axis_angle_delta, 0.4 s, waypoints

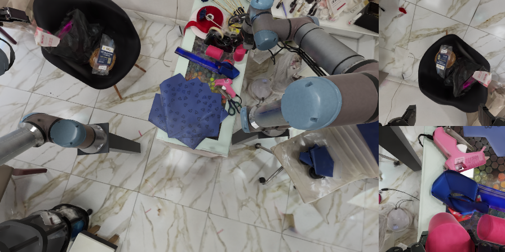R 369 -332 121, 0 1 -100, 26 97 0, 55. L 368 533 430, 48 0 -87, 0 100 0, 88. Camera -165 -27 1014, 18 -1 -98, -9 -100 -1

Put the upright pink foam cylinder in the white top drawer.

right position: 0.1 0.0 9.7; rotation: 0.18 -0.98 0.02 0.2; gripper: 1.5
